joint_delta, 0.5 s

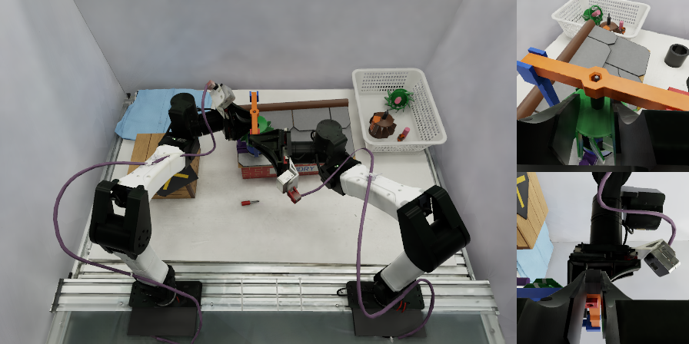R joints 33 92 57 36 -58 -87, 321 47 297, -1 100 1, 3 -1 100, 14. L joints -14 97 67 25 53 3, 420 58 270, 38 -92 -4, -92 -38 0, 34. Camera -157 10 958, 51 3 -86, 1 -100 -4

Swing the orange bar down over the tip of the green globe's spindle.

R500500500500500500486 L532467472488550517502
